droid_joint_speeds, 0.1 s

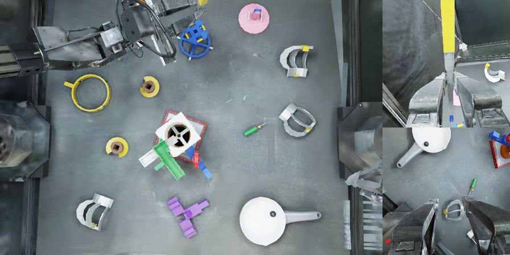R joints 26 -52 42 -1 72 -30, -79 -291 245, -18 41 -89, 58 78 24, 30. L joints 31 12 35 10 -50 8, 252 -7 226, 39 -92 3, -89 -38 -26, 6. Camera -4 6 721, 6 0 -100, 0 -100 0

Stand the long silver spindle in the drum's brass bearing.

[0.00, 0.00, 0.00, 0.00, 0.00, 0.00, 0.50, 0.01, -0.09, -0.03, 0.46, -0.07, 0.63, 1.00]
